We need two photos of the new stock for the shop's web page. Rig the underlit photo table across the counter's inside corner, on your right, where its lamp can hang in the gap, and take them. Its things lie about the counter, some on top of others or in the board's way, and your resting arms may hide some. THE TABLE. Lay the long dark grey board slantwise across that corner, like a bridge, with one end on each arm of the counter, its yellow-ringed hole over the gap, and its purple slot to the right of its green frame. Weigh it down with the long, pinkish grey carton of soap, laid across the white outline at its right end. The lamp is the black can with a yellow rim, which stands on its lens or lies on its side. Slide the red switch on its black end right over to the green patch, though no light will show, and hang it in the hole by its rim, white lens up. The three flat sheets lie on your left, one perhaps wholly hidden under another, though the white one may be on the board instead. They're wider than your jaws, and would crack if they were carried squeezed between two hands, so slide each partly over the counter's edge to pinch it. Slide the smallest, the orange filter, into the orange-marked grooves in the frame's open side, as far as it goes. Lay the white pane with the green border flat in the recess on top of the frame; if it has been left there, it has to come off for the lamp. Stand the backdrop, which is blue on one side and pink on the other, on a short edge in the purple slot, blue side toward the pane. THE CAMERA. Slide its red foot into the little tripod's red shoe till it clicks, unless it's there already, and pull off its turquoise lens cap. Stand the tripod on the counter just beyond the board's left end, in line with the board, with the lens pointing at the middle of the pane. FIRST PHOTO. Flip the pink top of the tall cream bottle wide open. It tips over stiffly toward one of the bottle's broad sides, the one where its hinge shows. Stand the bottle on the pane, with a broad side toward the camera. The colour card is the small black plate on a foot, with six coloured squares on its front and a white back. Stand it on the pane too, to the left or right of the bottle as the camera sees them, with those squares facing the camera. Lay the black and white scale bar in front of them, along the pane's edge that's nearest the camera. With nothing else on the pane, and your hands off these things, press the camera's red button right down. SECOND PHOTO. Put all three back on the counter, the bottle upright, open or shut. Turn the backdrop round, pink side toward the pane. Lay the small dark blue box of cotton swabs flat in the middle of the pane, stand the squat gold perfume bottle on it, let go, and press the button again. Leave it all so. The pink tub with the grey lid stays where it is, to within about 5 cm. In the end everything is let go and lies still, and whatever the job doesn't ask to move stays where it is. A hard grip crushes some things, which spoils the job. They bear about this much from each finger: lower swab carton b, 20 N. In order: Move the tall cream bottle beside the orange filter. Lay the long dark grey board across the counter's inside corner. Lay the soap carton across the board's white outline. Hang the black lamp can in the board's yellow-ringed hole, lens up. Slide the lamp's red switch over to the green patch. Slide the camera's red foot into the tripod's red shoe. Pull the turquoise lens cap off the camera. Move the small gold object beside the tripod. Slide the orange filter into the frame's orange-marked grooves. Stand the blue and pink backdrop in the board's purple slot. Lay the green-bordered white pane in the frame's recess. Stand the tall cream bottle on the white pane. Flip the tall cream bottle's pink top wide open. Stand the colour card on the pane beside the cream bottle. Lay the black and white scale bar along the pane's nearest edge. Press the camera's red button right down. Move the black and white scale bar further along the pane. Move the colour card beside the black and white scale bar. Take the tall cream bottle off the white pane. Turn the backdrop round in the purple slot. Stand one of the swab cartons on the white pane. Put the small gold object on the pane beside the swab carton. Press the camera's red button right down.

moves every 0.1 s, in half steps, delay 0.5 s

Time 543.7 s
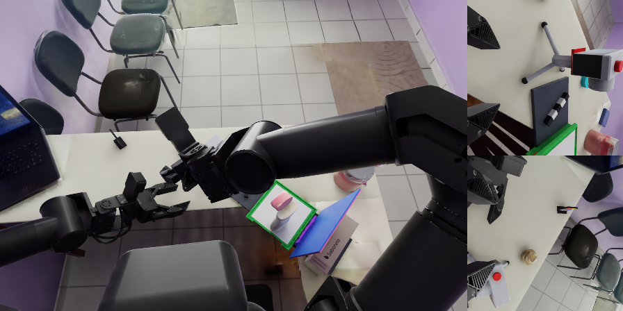C563 R466664335462579548579500562073e567574292 L456720334568560542560486421071e357637259

L364424558508486505500e495480492
L418450531504492504500e498488496
L469476515e500494500
L493492507
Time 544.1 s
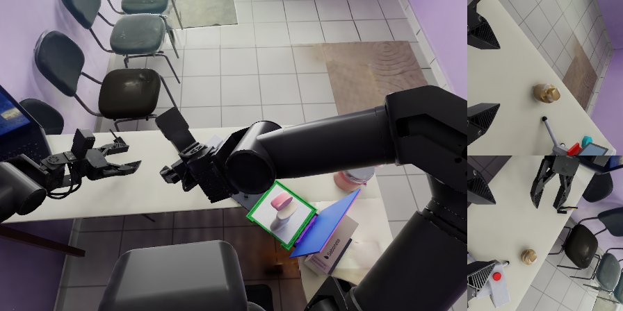C563 R466664335462579548579500562073e567574292 L414709365558564551566500425071e355630258

hold
hold
hold
hold
